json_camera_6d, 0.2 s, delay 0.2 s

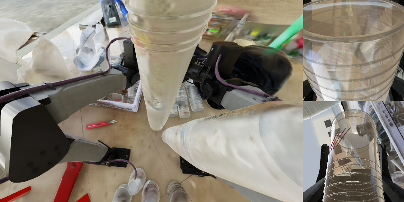R 92 -168 392, -66 -50 57, -2 76 65, 56. L 72 -201 428, 79 -39 47, -1 76 65, 76. Camera 557, -4 -47 -88
{"right": {"position": [0.092, -0.168, 0.392], "rotation": [0.753, -0.416, 0.510, -0.019, 0.761, 0.649], "gripper": 0.056}, "left": {"position": [0.072, -0.201, 0.428], "rotation": [0.609, 0.519, -0.600, -0.009, 0.761, 0.649], "gripper": 0.076}}

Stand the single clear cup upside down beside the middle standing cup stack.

{"right": {"position": [0.092, -0.169, 0.392], "rotation": [0.754, -0.415, 0.509, -0.020, 0.760, 0.649], "gripper": 0.055}, "left": {"position": [0.072, -0.201, 0.428], "rotation": [0.609, 0.520, -0.599, -0.010, 0.760, 0.650], "gripper": 0.067}}
